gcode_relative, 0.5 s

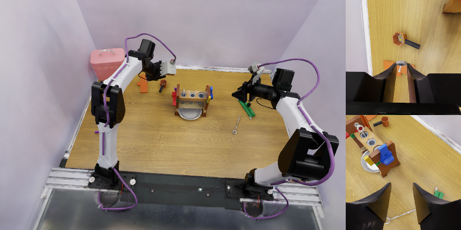R 396 -242 205, 61 70 -38, 76 -66 -1, 44. L 515 149 145, 41 -45 -79, -90 -9 -42, 21. Camera -171 36 843, 54 2 -84, 6 -100 2

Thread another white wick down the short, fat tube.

T1 G91 G1 X0.0 Y0.0 Z0.0 A0.0 B0.0 C0.0 S45.2
T2 G91 G1 X-20.9 Y-81.6 Z63.1 A-19.2 B5.2 C-4.4 S0.0
